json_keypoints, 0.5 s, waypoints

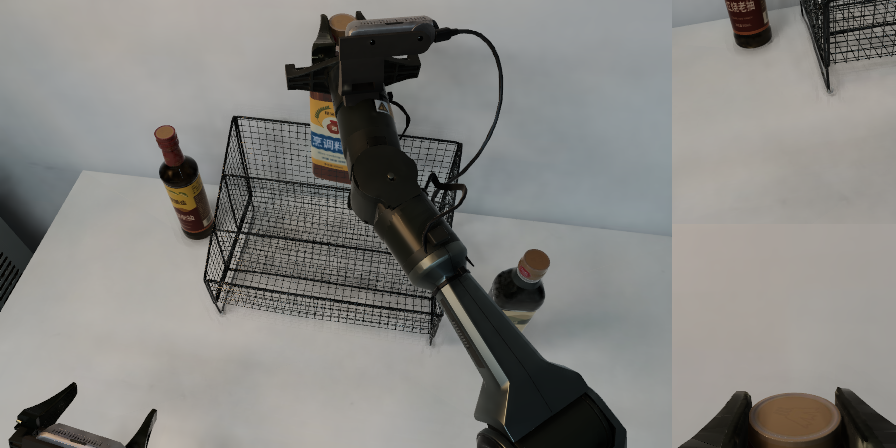R 548 43 443, 94 30 14, 30 -95 -1, 34. L 171 283 131, 91 -7 -40, -13 -98 -13, 100. Camera 23 -25 781, 58 8 -81, 14 -99 0
{"right": {"points": [435.1, 7.6, 425.7, 540.2, 69.1, 443.0, 556.6, 17.3, 442.3]}, "left": {"points": [61.0, 290.6, 179.3, 163.0, 223.9, 123.4, 178.5, 341.6, 139.5]}}

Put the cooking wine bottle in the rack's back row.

{"right": {"points": [435.2, 2.2, 421.1, 544.8, 47.7, 441.7, 551.0, 28.7, 441.1]}}
